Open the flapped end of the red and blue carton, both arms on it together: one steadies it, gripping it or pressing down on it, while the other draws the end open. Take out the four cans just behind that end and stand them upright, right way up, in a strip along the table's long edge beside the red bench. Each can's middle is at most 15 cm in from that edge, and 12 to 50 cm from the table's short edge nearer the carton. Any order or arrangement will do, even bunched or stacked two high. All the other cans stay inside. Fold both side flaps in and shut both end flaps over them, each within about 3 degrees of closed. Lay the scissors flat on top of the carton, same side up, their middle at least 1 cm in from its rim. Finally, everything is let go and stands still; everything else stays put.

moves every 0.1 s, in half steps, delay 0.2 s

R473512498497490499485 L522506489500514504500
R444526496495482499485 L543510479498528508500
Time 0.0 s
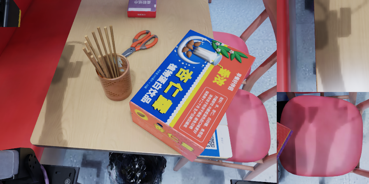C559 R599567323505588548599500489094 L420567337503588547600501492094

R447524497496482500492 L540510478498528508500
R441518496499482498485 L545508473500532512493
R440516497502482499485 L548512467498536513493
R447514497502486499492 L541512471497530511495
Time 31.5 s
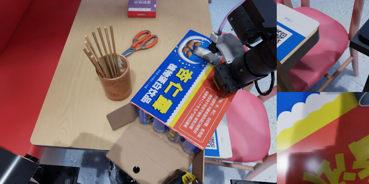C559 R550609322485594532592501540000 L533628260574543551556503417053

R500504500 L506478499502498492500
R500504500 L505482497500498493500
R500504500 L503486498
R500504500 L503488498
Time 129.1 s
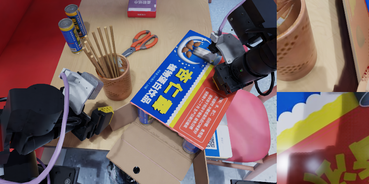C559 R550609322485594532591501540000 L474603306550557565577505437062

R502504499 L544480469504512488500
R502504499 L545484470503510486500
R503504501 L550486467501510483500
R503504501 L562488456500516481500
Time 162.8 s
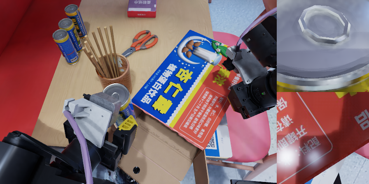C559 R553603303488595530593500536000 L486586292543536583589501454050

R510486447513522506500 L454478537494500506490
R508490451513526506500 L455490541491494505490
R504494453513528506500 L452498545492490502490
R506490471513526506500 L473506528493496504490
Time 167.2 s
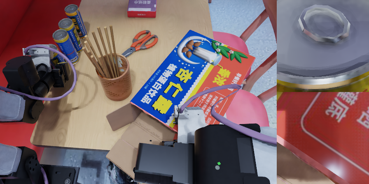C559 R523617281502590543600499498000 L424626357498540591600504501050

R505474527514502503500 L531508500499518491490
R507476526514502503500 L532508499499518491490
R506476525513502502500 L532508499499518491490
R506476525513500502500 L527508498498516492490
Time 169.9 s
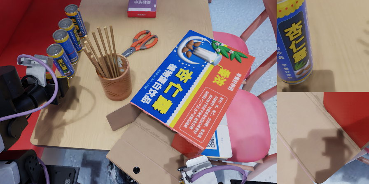C559 R525624264482572567595496530000 L435620336523549584597498475028

R486520462517478525500 L547466453494536513485
R492522463514478520500 L542460461500532512493
R494524464513476518500 L546458456501532513494
R490526464512476521500 L549462454498532513494
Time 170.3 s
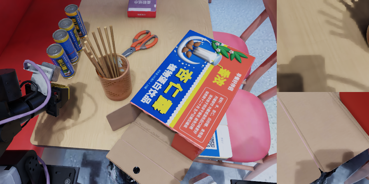C559 R526629260471563572592497540000 L441621328534558574592496461007

R493524465510478517500 L544466460498530513500
R490528468508480516500 L546470472501526513500
R489530469504482519500 L553474480505524513500
R489528474503484517500 L550474491510518513500
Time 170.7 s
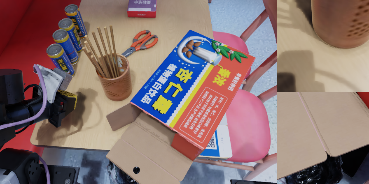C559 R527634256458555573585495552000 L451618318547563562583494444000

R487532478499490514500 L551472500512514509500
R482534483496494512500 L555468506514510508500
R484532484495496510500 L551462516516506504500
R484540489495498508500 L560456511515500505500
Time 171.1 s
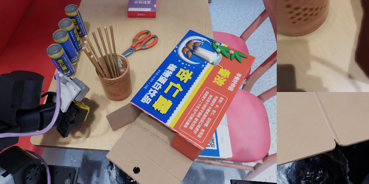C559 R527639255451549572581496559000 L460620309552571548572494431000

R482546490495498508500 L563452509513492506500
R471536499496498505500 L572450499511484510500
R462518507496498505500 L566454493504474511500
R449504508494496506500 L559458493501462513500
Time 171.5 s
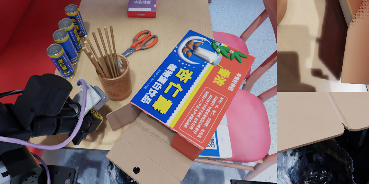C559 R526646255449549571581498559000 L471621302550579536563495423000

R446498507496492505500 L564456494500458512500
R442496505497492507500 L575456501501454506500
R438492502495490508500 L581460507502452503500
R449492493495490508500 L582462528509462495500
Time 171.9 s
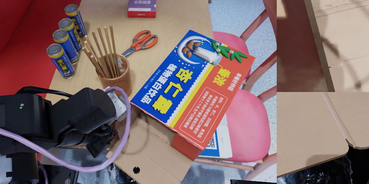C559 R522648260452549572582497557000 L480621293532590530569499427000

R460490487495492510500 L576464541513472490500
R462486483495496515500 L561468543516482488500
R468486482495498515500 L552470548516490488500
R474488483494498513500 L547470551516494488500
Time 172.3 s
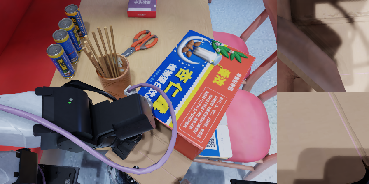C559 R518649262451550571580494560000 L490620292522593529579501438000

R476488484495498510500 L546472554518496487500
R479488485495498510500 L546470549518498487500
R483492487495498508500 L543470544518500487500
R490496492 L542470542518502487500
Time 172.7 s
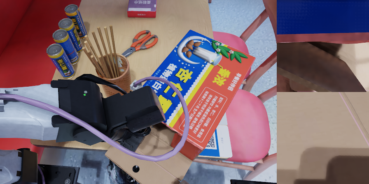C559 R517649262449550570580496560000 L493620295520593530581501442000

R498500497 L540470544518502487500
R501500497 L541472545516502488500
L541472545516502488500
L540472539516502488500
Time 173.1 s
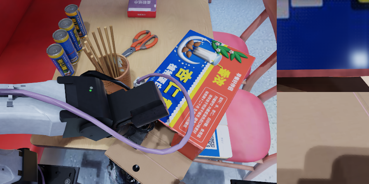C559 R515647260447549569580501560000 L495620297520593531581501442000

L536472532516502488500
L533472527516502488500
L531472528515502486500
L531472528516502488500
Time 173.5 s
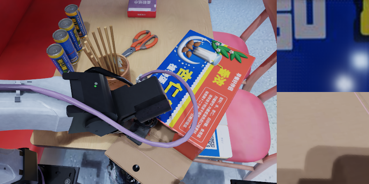C559 R515647260447549569580501560000 L496620299520593531582502442000

L531472528516502488500
L527474526514502489500
L518482522512500493500
L508490514507500496500
L505492513505498497500
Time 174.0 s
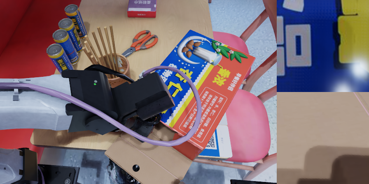C559 R515647260447549569580501560000 L499618300524591534581500441000

L507492512505498497500
L507492512505498497500
L507492512505496497500
L507492512504496495500
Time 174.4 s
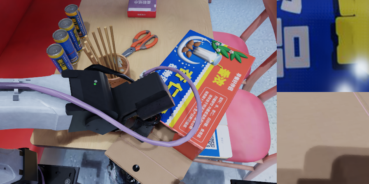C559 R515647260447549569580500560000 L499618301524591534580501440000

L491482493504496495500
L476470475504496495500
R498488497 L473444486508498493500
R496474493 L469422500509498492500
R494472494 L472438500504500495500
R497472495 L475448508501504502500
R502476499 L470456516498506508500
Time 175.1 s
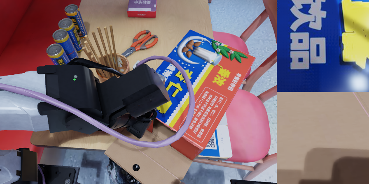C559 R514645260447549569580501561000 L499607303531585542582499442000

R501474497 L472450524499508510500
R502480499 L476464510498510508500
R503478501 L480472510496514512500
R505474504 L480474514495516515500
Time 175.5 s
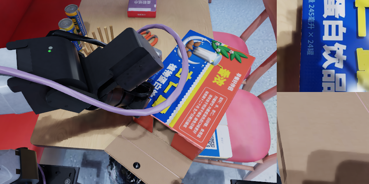C559 R513640259447549569580501561000 L498596310533581548583499444000

R503466505 L486462527497516514500
R502472503 L490480511493518511500
R504472507 L493490509489522513514
R507470512 L494494513487524517510
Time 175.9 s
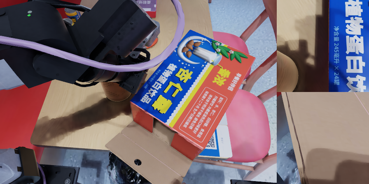C559 R514636259447549569580502561000 L497586320533578554583504444000

R508462514 L500482528488526514507
R506470510 L502492511488524512500
R509472515504500495500 L502498511486526511511
R512474521505502492500 L502502515486528511511
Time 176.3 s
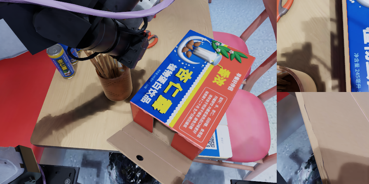C559 R514630259446549568579504561000 L497579329532577556581509442011

R515468526504502495500 L503494536486528511506
R513476522505500492500 L505504516485526509500
R514478524505500492500 L508508514484530508511
R519480528507500491500 L509514518483532506511
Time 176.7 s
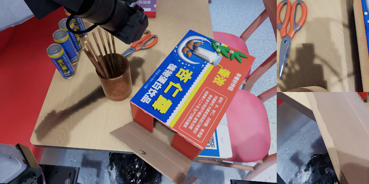C559 R516625261446549568580504560000 L496574340532576556578513439021

R521478532505500492500 L507510538483532503507
R521486527504500491500 L510516520484528500500
R525494529505500490500 L512520516483530499510
R527498533506498487500 L516522519483532494510
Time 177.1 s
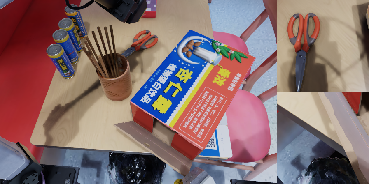C559 R517620264445548568580506560000 L494571352533577555574516435032

R530496538504498488500 L516520539483534491506
R525500529504498488500 L514524524483528491500
R523502526504498488500 L518530522484530489506
R523506526504496488500 L522532522485532486506
